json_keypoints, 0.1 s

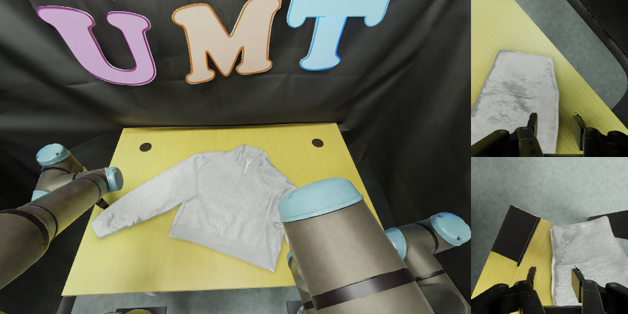R 188 -545 70, 0 0 -100, -42 91 0, 44. L 440 498 69, 0 -1 -100, 68 74 -1, 44. Camera 15 -21 901, 61 -3 -79, -4 -100 1
{"right": {"points": [188.1, -545.4, 190.1, 201.6, -574.6, 70.0, 174.6, -516.1, 70.1]}, "left": {"points": [440.4, 498.8, 189.2, 461.7, 521.9, 68.9, 418.2, 474.4, 69.4]}}

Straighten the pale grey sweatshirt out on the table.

{"right": {"points": [188.2, -545.3, 186.7, 201.5, -574.2, 66.7, 174.6, -516.0, 66.8]}, "left": {"points": [441.5, 499.0, 187.0, 462.8, 522.0, 66.9, 419.4, 474.7, 67.2]}}
